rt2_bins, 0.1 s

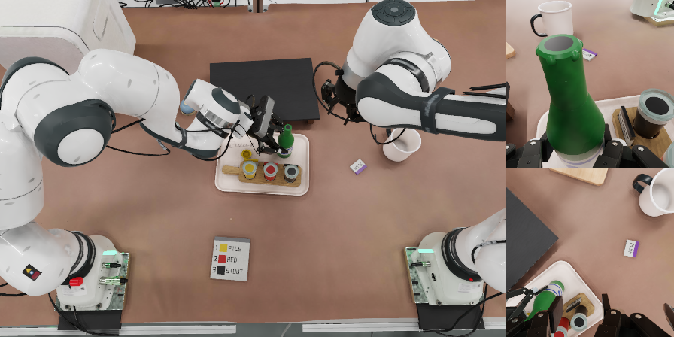R 346 -198 259, 0 0 -100, -63 -77 0, 48. L 354 -71 68, -20 -77 -61, -97 25 1, 53. Camera -96 26 1037, 35 1 -94, -1 -100 -2

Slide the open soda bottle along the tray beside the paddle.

0 128 128 128 128 128 128 115 128 128 128 128 128 128 220
